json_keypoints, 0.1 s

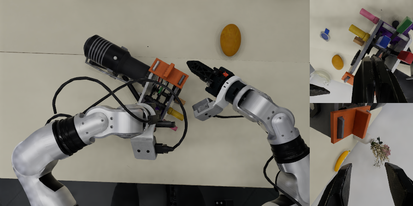R 384 -73 241, 62 66 -42, 1 53 85, 38. L 277 11 199, 25 -32 -91, 5 95 -32, 0. Camera 144 13 840, 25 1 -97, 3 -100 0
{"right": {"points": [309.5, -152.4, 291.8, 384.0, -88.7, 216.7, 384.4, -57.6, 266.1]}, "left": {"points": [246.5, 48.7, 309.1, 277.4, 20.1, 196.3, 276.4, 1.2, 202.6]}}

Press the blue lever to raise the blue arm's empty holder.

{"right": {"points": [315.3, -162.8, 284.0, 391.0, -90.7, 218.1, 396.5, -70.3, 273.2]}, "left": {"points": [237.0, 37.3, 307.5, 280.9, 19.8, 196.8, 276.9, 0.5, 200.0]}}
